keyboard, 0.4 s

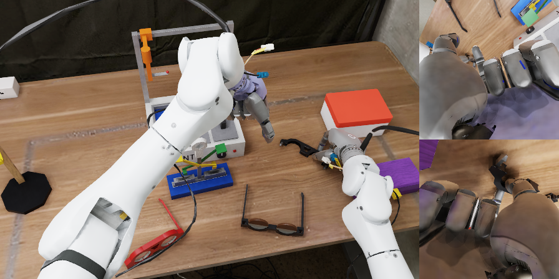R 302 878 627, -24 95 21, -63 1 -77, 6, tips -56 -153 225, -54 -166 226, -30 -142 132, -9 -144 128, 10 -152 121. L 120 643 501, 21 83 -52, -5 54 84, 26, tips -55 154 215, -54 190 216, -25 158 120, -4 160 116, 15 165 107. Camera 885, 0 79 61, 100 0 0

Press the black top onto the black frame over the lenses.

R> r14 w2 x6 L> z3
